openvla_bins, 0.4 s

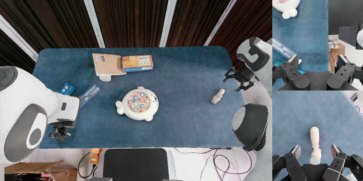R 549 -29 848, -19 57 80, 66 68 -32, 68. L -249 120 556, 0 43 90, -4 90 -43, 85. Camera 868, -1 -42 -91

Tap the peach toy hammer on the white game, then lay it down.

122 145 158 128 126 122 176 128 128 128 128 128 128 255
